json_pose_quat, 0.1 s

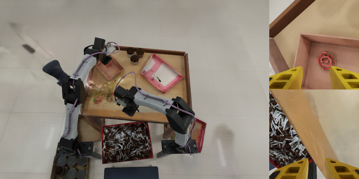R 205 -23 69, 2 3 -100, 85 -52 0, 21. L 592 146 107, 57 -16 -81, -62 -73 -29, 35. Camera -107 -20 970, 46 -3 -89, -2 -100 2
{"right": {"position": [0.205, -0.023, 0.069], "rotation": [0.010, -0.872, -0.489, -0.016], "gripper": 0.021}, "left": {"position": [0.592, 0.146, 0.107], "rotation": [0.038, -0.877, 0.367, -0.309], "gripper": 0.035}}

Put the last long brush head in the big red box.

{"right": {"position": [0.280, -0.031, 0.073], "rotation": [0.004, -0.890, -0.455, -0.022]}, "left": {"gripper": 0.034}}
